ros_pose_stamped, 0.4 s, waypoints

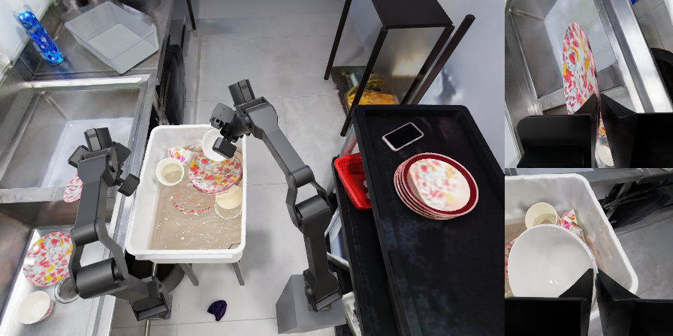R 471 24 213, 43 49 -76, 87 -44 21, 1. L 364 396 169, 40 48 -78, -31 -73 -61, 1. Camera -102 -40 920, 52 -2 -85, -5 -100 -1
right_pose: {position: {x: 0.4713, y: 0.0236, z: 0.2131}, orientation: {x: -0.777, y: -0.524, z: -0.336, w: 0.090}}
right_gripper: {position: 0.0007}
left_pose: {position: {x: 0.3639, y: 0.3958, z: 0.1688}, orientation: {x: -0.917, y: 0.219, z: -0.149, w: 0.298}}
left_gripper: {position: 0.0014}

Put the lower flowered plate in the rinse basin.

right_pose: {position: {x: 0.4719, y: 0.0198, z: 0.2127}, orientation: {x: -0.781, y: -0.522, z: -0.332, w: 0.090}}
right_gripper: {position: 0.0000}
left_pose: {position: {x: 0.2920, y: 0.5498, z: 0.0988}, orientation: {x: -0.925, y: 0.087, z: -0.076, w: 0.362}}
left_gripper: {position: 0.0000}
